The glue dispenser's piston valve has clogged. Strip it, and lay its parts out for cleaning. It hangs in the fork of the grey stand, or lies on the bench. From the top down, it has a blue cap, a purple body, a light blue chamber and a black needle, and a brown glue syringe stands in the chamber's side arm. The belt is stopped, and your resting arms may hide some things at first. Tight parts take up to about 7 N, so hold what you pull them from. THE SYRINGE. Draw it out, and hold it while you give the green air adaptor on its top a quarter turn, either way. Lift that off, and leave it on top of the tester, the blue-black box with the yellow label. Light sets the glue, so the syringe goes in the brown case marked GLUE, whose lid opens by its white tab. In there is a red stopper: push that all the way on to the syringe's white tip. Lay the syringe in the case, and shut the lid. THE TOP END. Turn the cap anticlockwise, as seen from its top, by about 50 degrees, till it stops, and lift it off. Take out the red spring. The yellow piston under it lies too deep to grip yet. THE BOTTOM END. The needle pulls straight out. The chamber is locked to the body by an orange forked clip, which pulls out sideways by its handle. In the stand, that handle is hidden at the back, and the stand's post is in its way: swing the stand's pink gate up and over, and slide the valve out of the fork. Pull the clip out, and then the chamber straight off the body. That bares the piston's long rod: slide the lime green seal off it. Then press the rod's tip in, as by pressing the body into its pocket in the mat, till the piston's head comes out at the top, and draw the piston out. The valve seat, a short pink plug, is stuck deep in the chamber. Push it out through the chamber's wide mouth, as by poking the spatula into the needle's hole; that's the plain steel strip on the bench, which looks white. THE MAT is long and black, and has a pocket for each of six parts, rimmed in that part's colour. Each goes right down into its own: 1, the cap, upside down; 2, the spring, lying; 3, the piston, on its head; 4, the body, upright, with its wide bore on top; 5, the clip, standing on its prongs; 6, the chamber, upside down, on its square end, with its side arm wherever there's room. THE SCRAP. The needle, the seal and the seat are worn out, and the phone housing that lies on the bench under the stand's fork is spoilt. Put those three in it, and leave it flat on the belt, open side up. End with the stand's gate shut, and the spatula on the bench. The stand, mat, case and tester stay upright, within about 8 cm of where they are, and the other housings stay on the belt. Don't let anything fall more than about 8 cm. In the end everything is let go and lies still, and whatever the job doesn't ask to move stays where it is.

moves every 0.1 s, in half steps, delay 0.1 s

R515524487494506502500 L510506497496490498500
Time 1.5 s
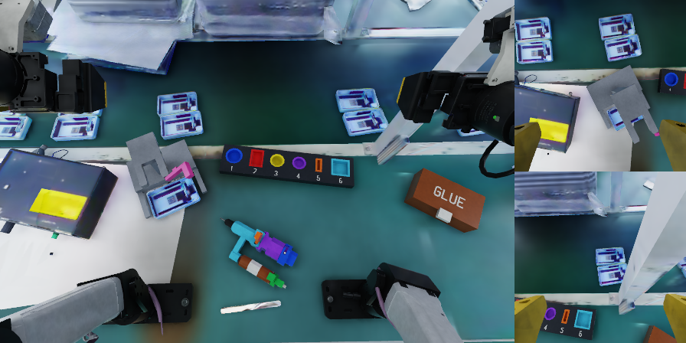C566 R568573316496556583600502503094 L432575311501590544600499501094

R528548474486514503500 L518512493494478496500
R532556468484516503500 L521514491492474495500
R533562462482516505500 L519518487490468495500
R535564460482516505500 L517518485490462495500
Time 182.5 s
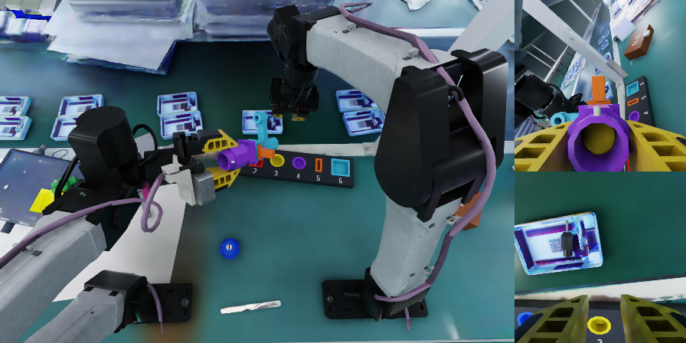C566 R519628343495599514599507489028 L493596300596514524506573431038

R534426496547476521507 L525414572546490477490
R534420498549476521500 L535408577548488477490
R517426509545478519500 L535408569546486479490
R513434509543476519500 L537404571546480477490
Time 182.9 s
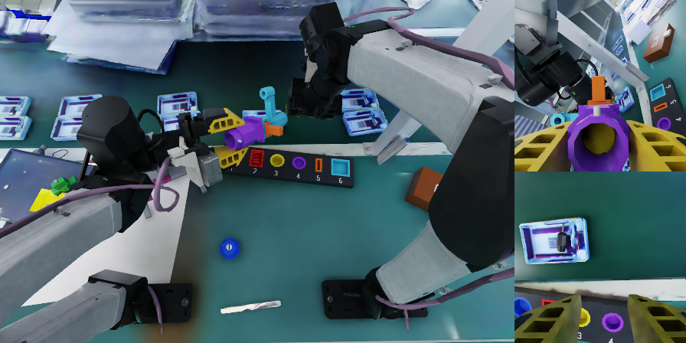C566 R528622340487595530599514497037 L498591308597503525512580441038

R514438505541476519500 L539406575544478475490
R518442499537478517500 L537416571540478477490
R520430495543476519500 L520432557529478482490
R518420493549472519500 L503446538523480486490
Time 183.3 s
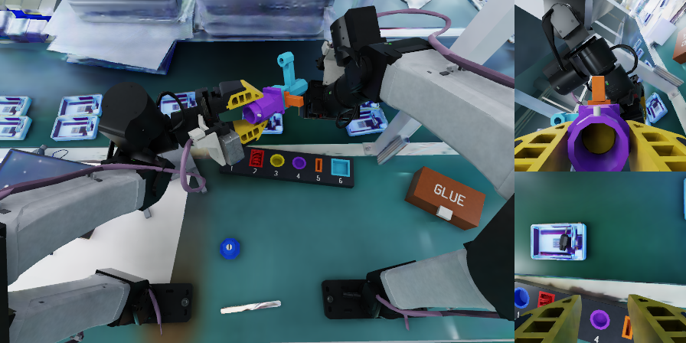C566 R533617338480589541598520506037 L505584316596492526520586453038

R513416487553470522500 L494456526517484489490
R507410486555468520500 L494464524513486491490
R491408487557466520500 L497470522509486493490
R483410487557466520500 L496472524509486493490
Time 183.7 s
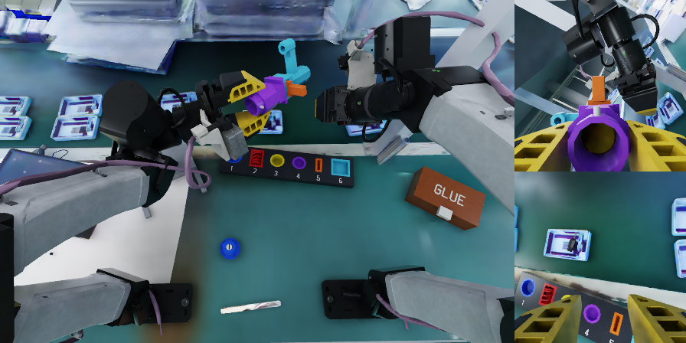C566 R539609333468577555595525520037 L505580317595488529523588459038

R471412484557466520500 L497476520506488494490
R463410481557466520500 L497484516504492496490
R453406479557466520500 L499494510
R449404477559466520500 L500500504
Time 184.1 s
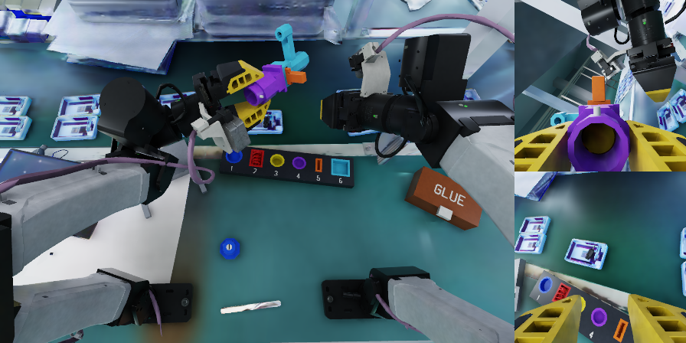C566 R537602330457564564590527534037 L505577320593485532527589463038

R450404475559466520500
R450404471559468520500
R452400471559468520500
R454398469559470520500
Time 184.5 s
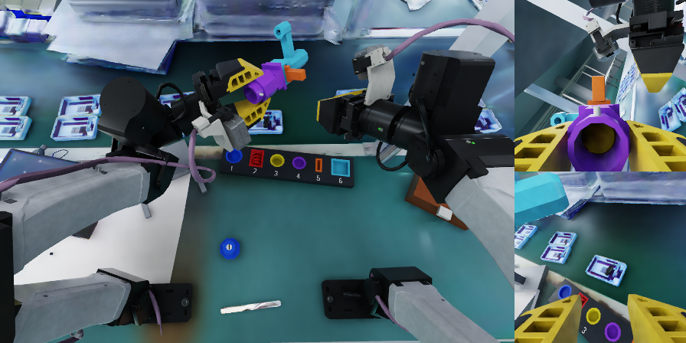C566 R532594326445546570583525549037 L505577320593485533528589463038

R461414477547474517500
R464418475543476515500
R466424476539478515500
R466428470539478515500
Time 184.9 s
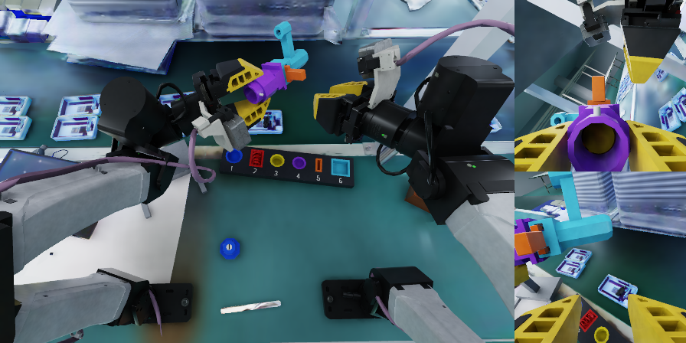C566 R528586323436530571577521560037 L505577320593485533528589463038

R472436474533482512500
R476440476531484510500
R477444478529484510500
R480448477527484510500
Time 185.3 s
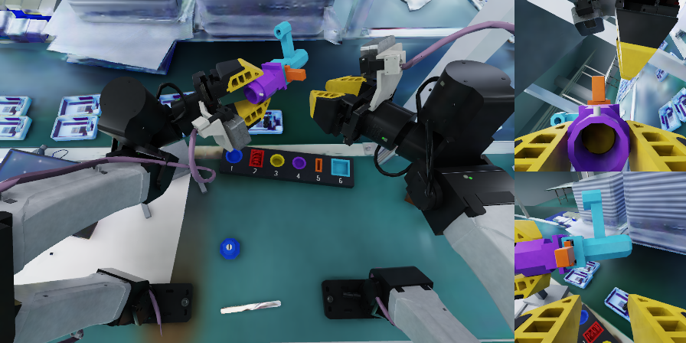C566 R525581322432520570573517566037 L505577320593485533528589463038

R480448475525484510500
R480448475526486508500
R480448475526486508500
R482452475526486508500
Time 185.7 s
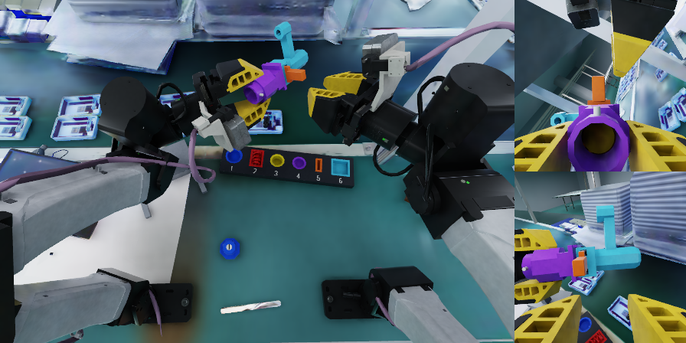C566 R524578320429514569570515569037 L505577320593485533528589463038

R485460479522488507500
R487464479518490505500
R489466481516492505500
R489468481516492503500
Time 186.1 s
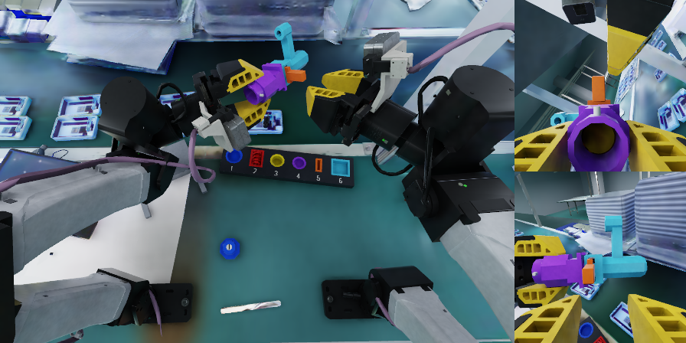C566 R523577320427510568569514571037 L505577320593485533527589463038

R491470483516492503500
R491472483514492503500
R493476485512494503500
R495484490508496503500
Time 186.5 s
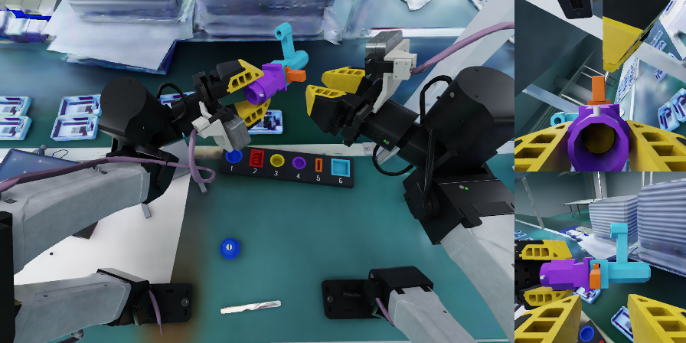C566 R522574318426507567567512573037 L505577320593485533527589462038

R496494496
hold
hold
R502504502
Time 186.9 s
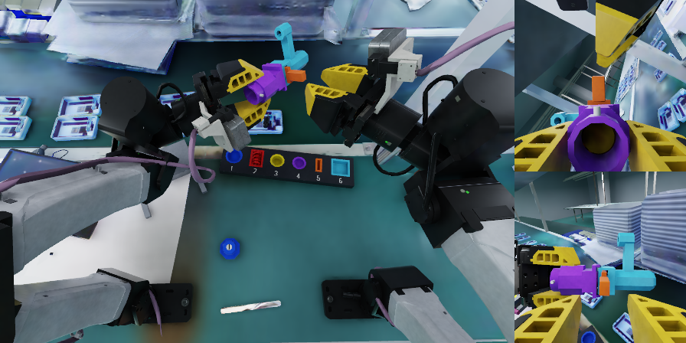C566 R521572317425504566566510575037 L505577320593485533527589462038

R502504502
R502504502
R502504502
R502504502
R502504502
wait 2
R491504507
R481506515500502502500
R479506517
R483498519504506502500
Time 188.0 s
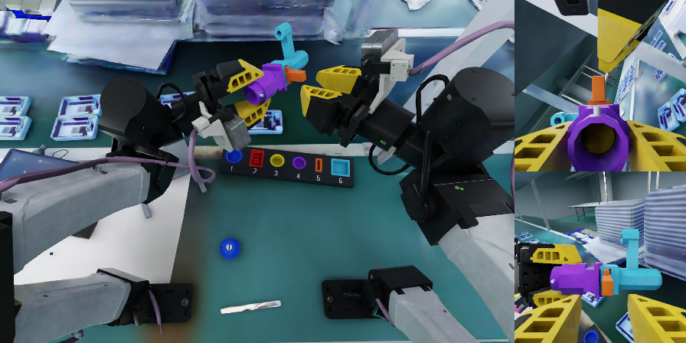C566 R519574318424506564564512576037 L505577320593485533527589462038

R491490517506508502500
R491486517508508503500
R491488519506506502500
R491488519506506500500
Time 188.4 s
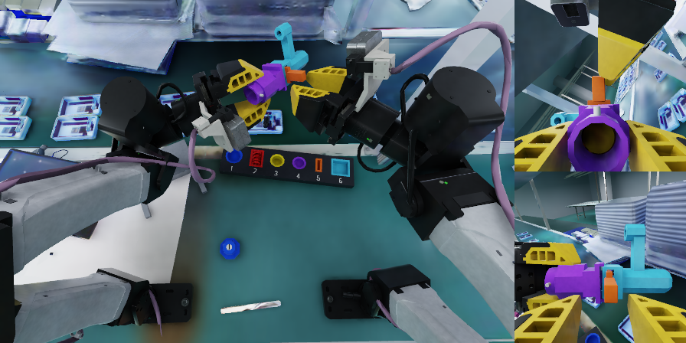C566 R516576320424506565565513575037 L505577320593485533527589462038

R493486518506506500500
R497480512508506501500
R499474510510504503500
R501472508512504503500
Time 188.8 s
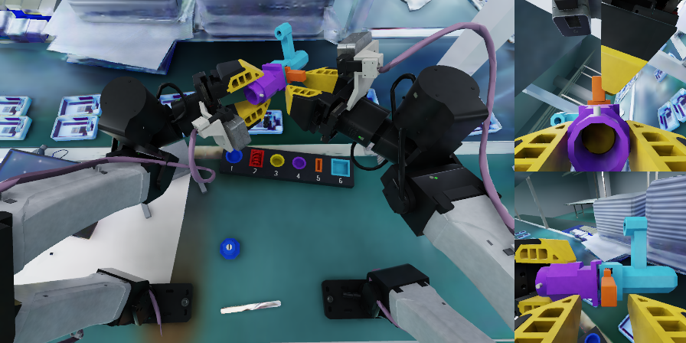C566 R515577321425507565566514574037 L505577320593485533527589462038

R502474506510504503500
R502476506510504501500
R502478504508504501500
R500480504508502501500
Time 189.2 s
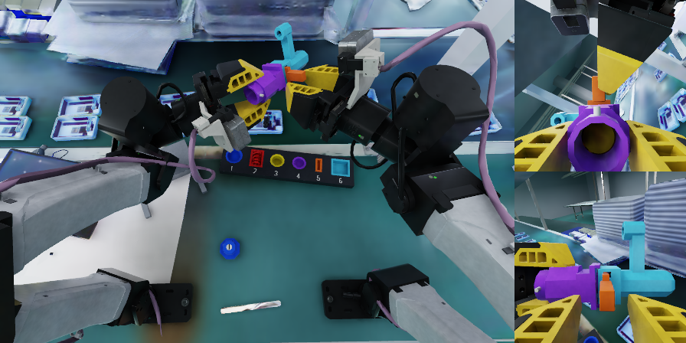C566 R515577322425506566566513574037 L505577320593485533527589462038

R500480502506502500500
R500482502
R500486502
R500494500
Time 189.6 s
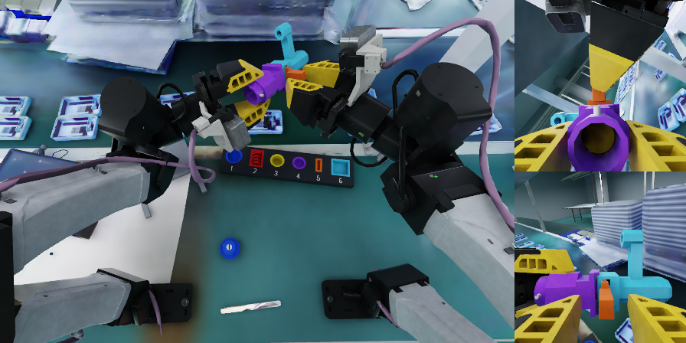C566 R515575322426504567567511573037 L505577320593485533527589462038

hold
hold
hold
R500502498500498500462
R500502498500498500462
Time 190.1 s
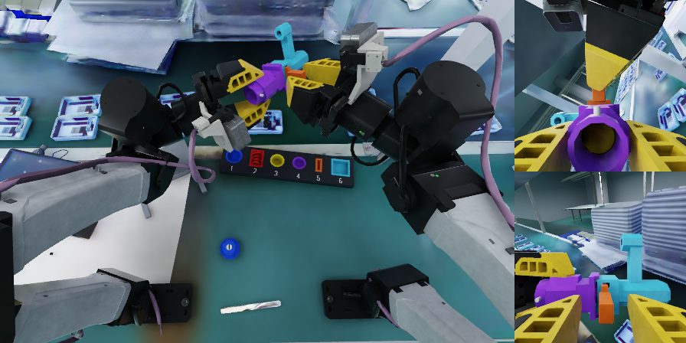C566 R515574323426504567567511573016 L505577320593485533527589462038

R500502498500498500484
R500502500500500500491
R500502500500500500491
R500502500500500500491
R508490495504504500491
R517480491508508501491
R523470486512510501491
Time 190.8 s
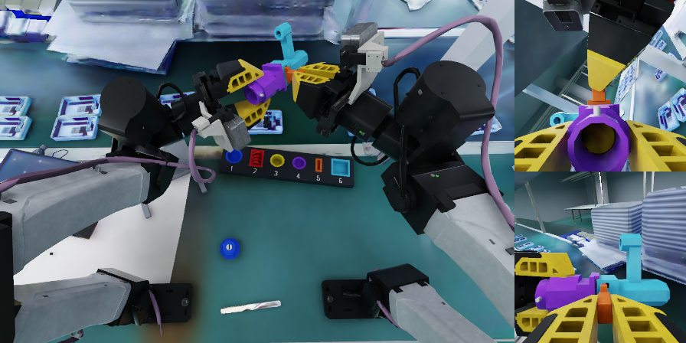C566 R515573322426503567567510573009 L505577320593485533527589463038

R525466482514510501491
R527466482516512501491 L500510506
R529464484516514501491 L500516506492500501490
R529460486520516501491 L502516506492500501490
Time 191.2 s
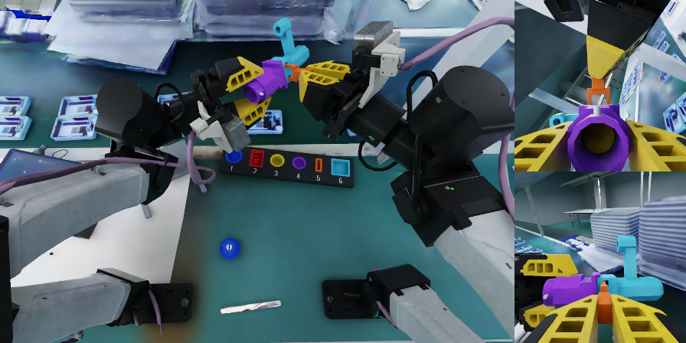C566 R517570319428501569569508572009 L505575319593483532528590466038

R529454486522516501491 L502516506492500501490
R531448486524516502491 L502518506492500501490
R533442486526518502491 L502518506492500501490
R533436484528518504491 L502516504492500501490
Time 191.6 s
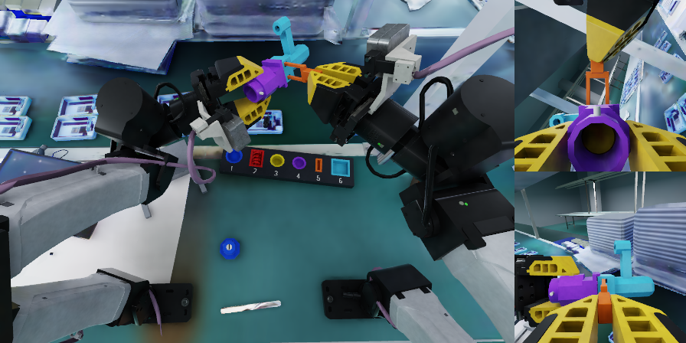C566 R520567316431498572572505569009 L505576320593483533528589465038

R529442484526516502491 L500506500
R522468495514512501491 L498486494506500498490
R516484503506510500491 L498480494510500497490
R510496507502506500491 L498480494510500497490
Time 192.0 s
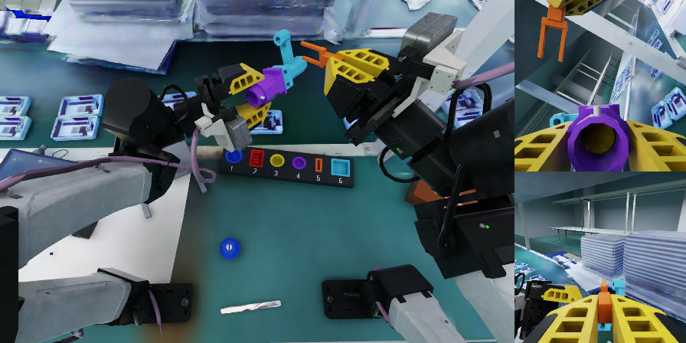C566 R524558313435486575576497565009 L505580321593487534527587459038

R508498507 L498480494510500497490
R508498507 L498482494508500499490
R508498507 L498486496506500498490
R506498506 L498488496
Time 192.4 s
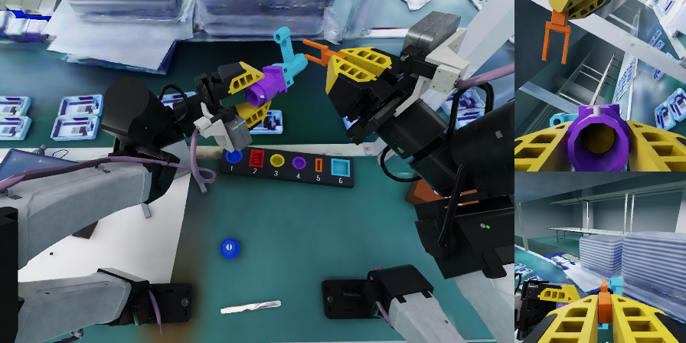C566 R524557313435486575576497565009 L505579320593486533527588461038

R504500504 L500494498
hold
hold
hold
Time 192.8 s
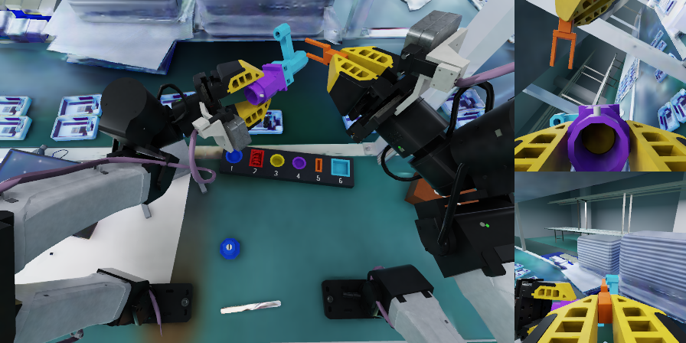C566 R525557314437486576577497564009 L505578320593485533528588462038

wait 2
R502522502486506497491
R504546504470512492491
R510568505459518489491
R512586507449520487491
R515600509445522486491
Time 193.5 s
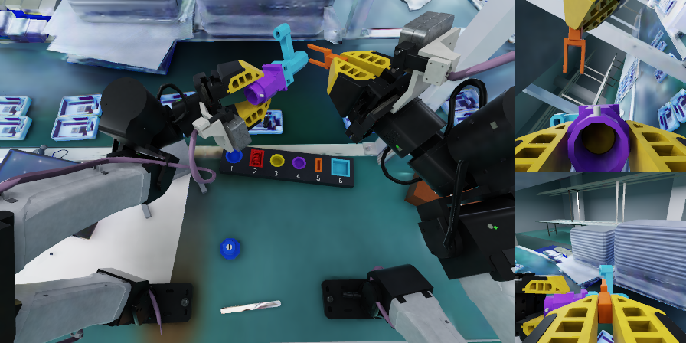C566 R526561315441496581581501559009 L505578320593485533528588462038

R518602507443524486491
R518606505443524484491
R518608505441524484491
R520606505441524486491
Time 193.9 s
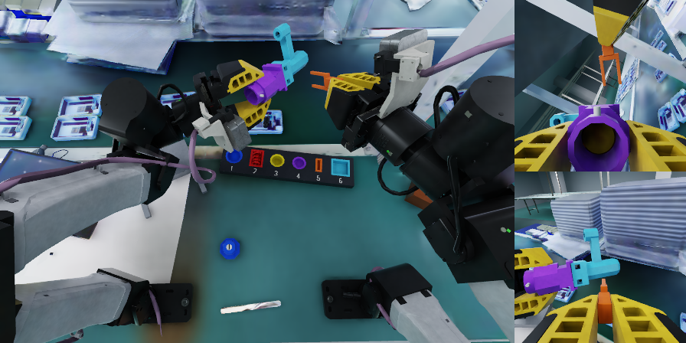C566 R528572316451518585587507549009 L505578320593485533528588462038

R522604503443524488491
R520600499443526488491
R520596495445524488491
R518592493445524488491
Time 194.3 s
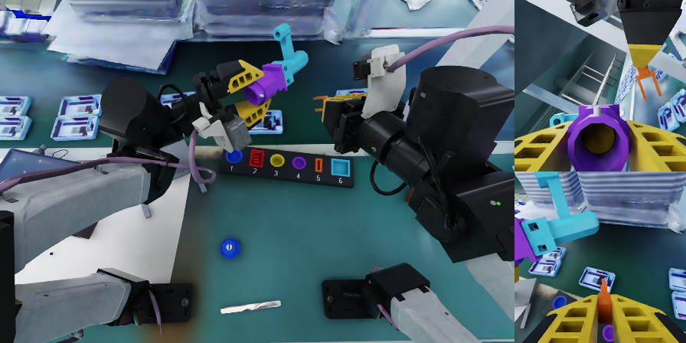C566 R531586318463544582593512535009 L505578320593485533528588462038

R522590493447526490491
R521590489447526490491
R519586489449526491491
R521586487449526489491
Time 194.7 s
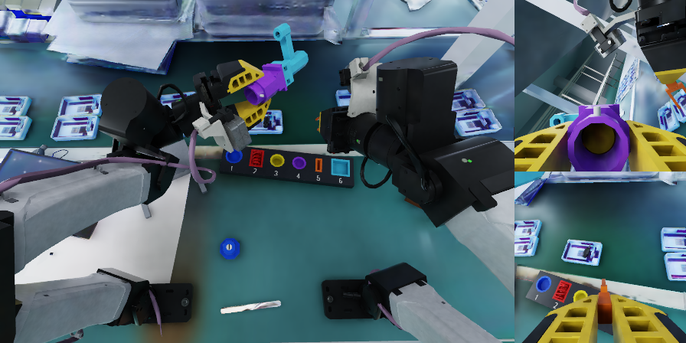C566 R534599320476566572597512521009 L505578320593485533528589463038

R523586488447526488491
R523584486447526488491
R523584486447528488491
R521580481449526489491
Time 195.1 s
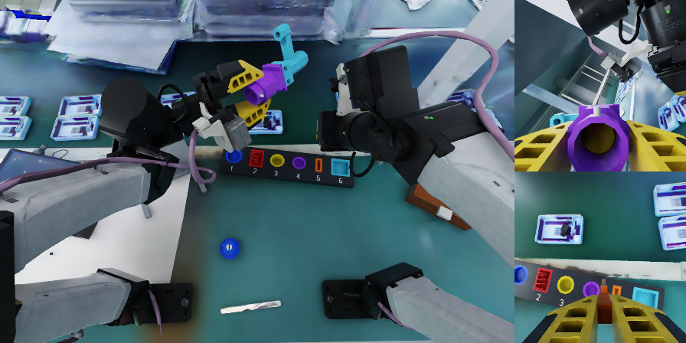C566 R536610321489582556599509507009 L505578320593485533528588462038

R519572479455524491491
R518558477460520491491
R518546477466518494491
R518538477470516494491
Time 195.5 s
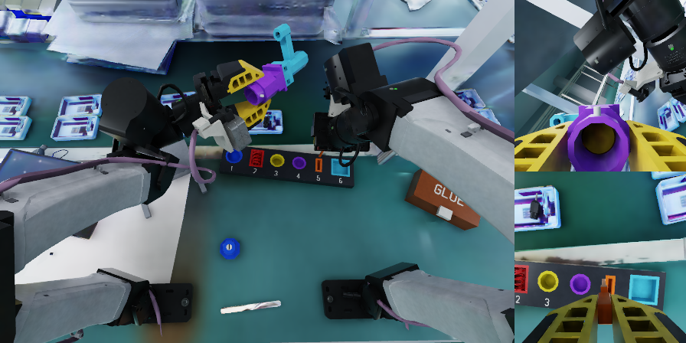C566 R538620321497592539600505496009 L505578320593485533528588462038

R516536477474514494491
R512528475478510495491
R510526475482508495491
R510524477484506497491
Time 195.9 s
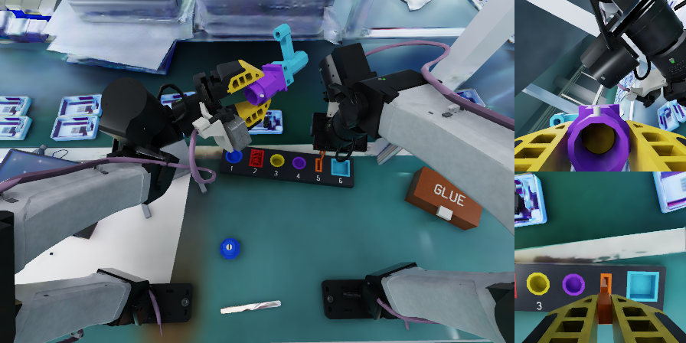C566 R539624321501595532600502491009 L505578320593485533528588462038

R509528479486506497491
R507532478484506497491
R507530478486506497491
R505526478488504497491
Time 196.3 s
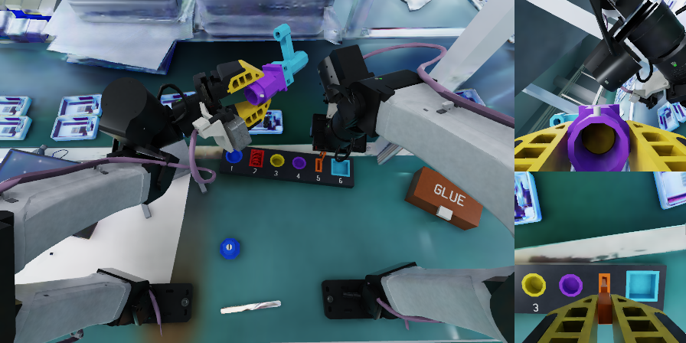C566 R539626321502595530599502490009 L505578320593485533528588462038

R505520478490504497491
R508520476488504497491
R508520474488504497491
R508520474488504497491
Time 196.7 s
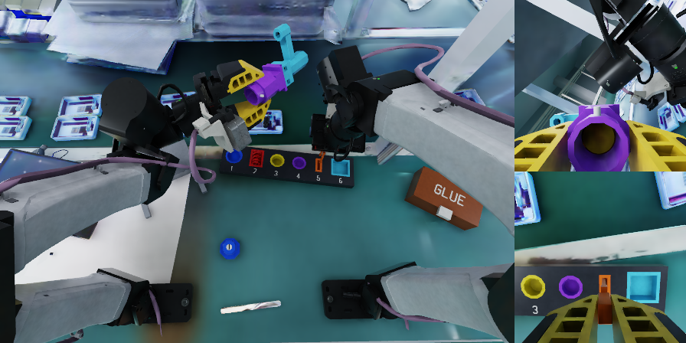C566 R539626322502595530599502489009 L505578320593485533528588462038

R508520474488504497491
R508518476488502497491
R505512482492500497491
R503506490
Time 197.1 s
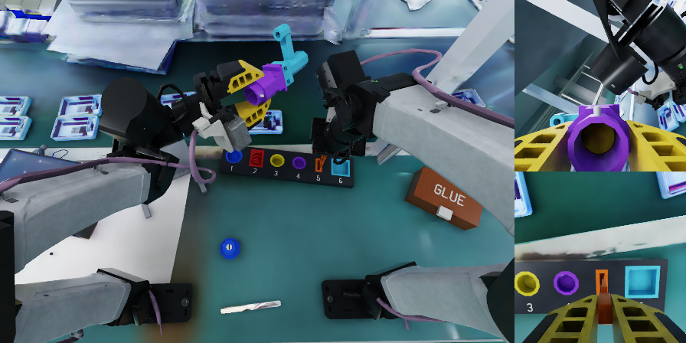C566 R540628319503597526599500488009 L505578320593485533528588462038

R500502496
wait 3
R494498502
R490498503
R492502503
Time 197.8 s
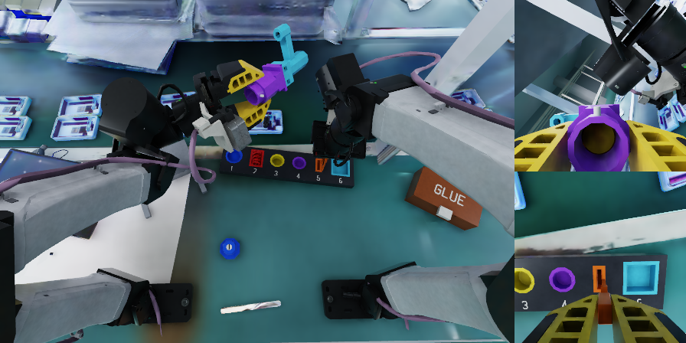C566 R540629318503597525599500488009 L505578320593485533528588462038

R492508503
R494512504
R494514506
R493512508
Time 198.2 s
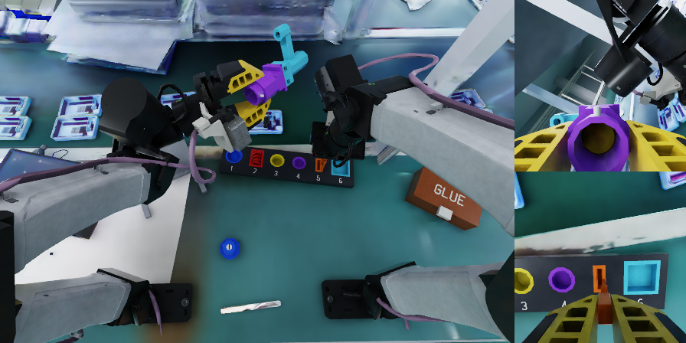C566 R540629318504597524599499487009 L505578320593485533528588462038

R491510509
R491508511
R491510513
R493512518
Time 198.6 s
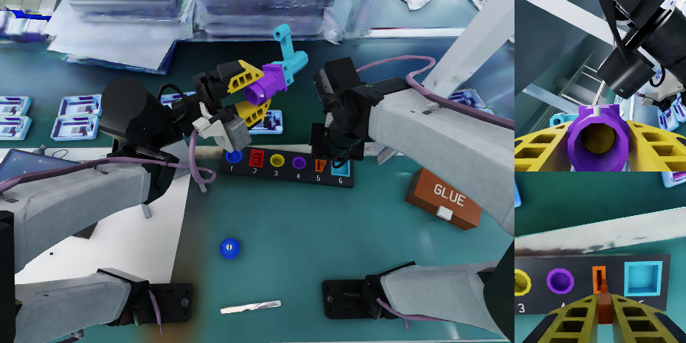C566 R540630318504597524599499487009 L505578320593485533528588462038

R497514522
R493516520508498501491
R489520517516496499491
R489522511524496500491
R492524505528498498491
R491526509522500499491
R491526509520500499491
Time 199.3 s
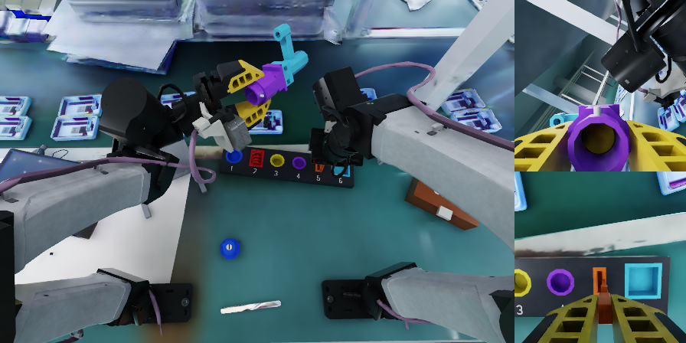C566 R540630317505594534599499489009 L505578320593485533528588462038

R492528505518502499491
R492528499512500501491
R494528498
R494528498
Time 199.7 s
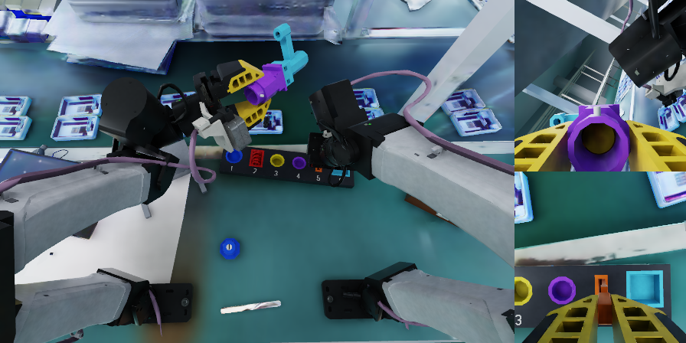C566 R539631319506590544599499488010 L505578320593485533528588462038

R494528498
R494528496
R494528494
R494528494
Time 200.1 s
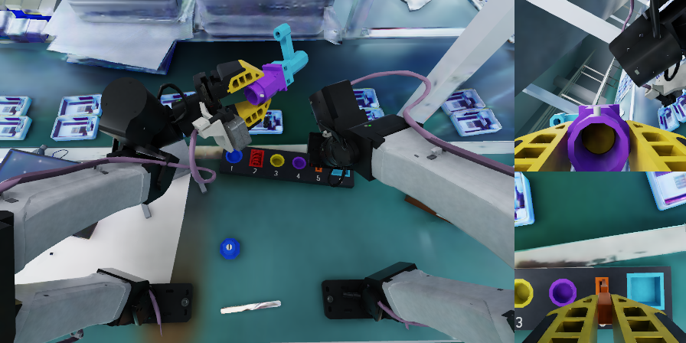C566 R539630319506589545599499488010 L505578320593485533528588462038

R494528494
R496516496498500502491
R498502498500500500491
R500498500490500501491
R502496502478502503491
R500496502466500506491
R496496502457500509491
R492496495469498508491
R489496489480494507491
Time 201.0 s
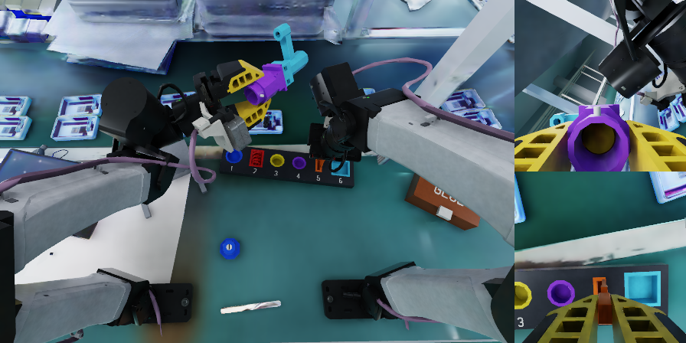C566 R540630321507595531599498485009 L505578320593485533528588462038

R489496487490494505491
R491496491494494506491
R490494493494494506491
R490496495496494506491
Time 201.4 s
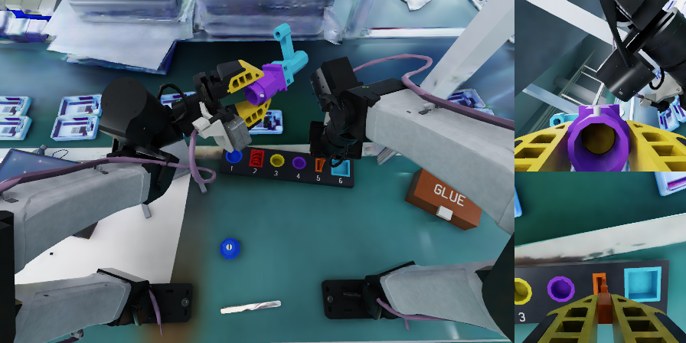C566 R540630320506596527599498485009 L505578320593485533528588462038

R492494497498496504491
R494494504
R496494506
R497494508
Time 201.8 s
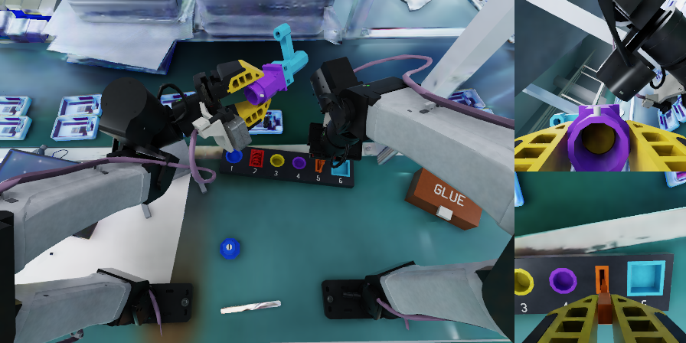C566 R539630318504597524599499487009 L505578320593485533528588462038

R497496510
R499496508
R500498506
R500498506
R500498506
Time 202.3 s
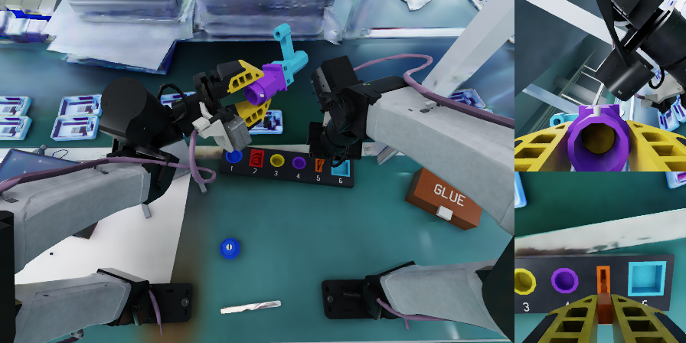C566 R539630319503597524599500488009 L505578320593485533528588462038

R500498504
hold
hold
hold
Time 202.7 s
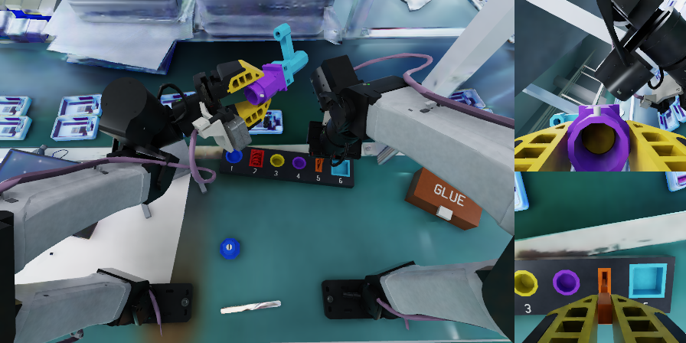C566 R538630319503597525599500488009 L505578320593485533528588462038

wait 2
R502502500
R502504500500498500491
R502506500
R502508498
R504510496
R506510494
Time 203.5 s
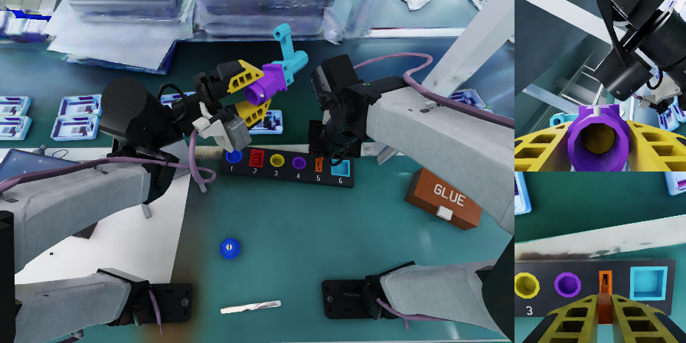C566 R538630320503596527599500488009 L505578320593485533528588462038

R507512492
R507512492
R503514492
R499516492
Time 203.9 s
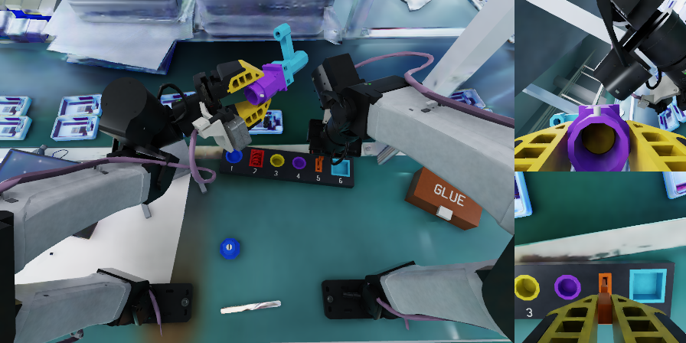C566 R539629321503596527599501488009 L505578320593485533528588462038

R499518492
R499518490494498500491
R501518490494498498491
R501518488494498498491
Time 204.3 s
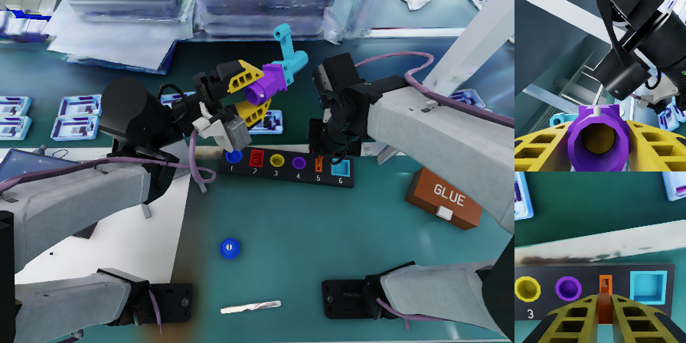C566 R538629321503596528599501488009 L505578320593485533528588462038

R503518488494498498491
R503518490494498498491
R503516488494498498491
R503512490
R500506494
hold
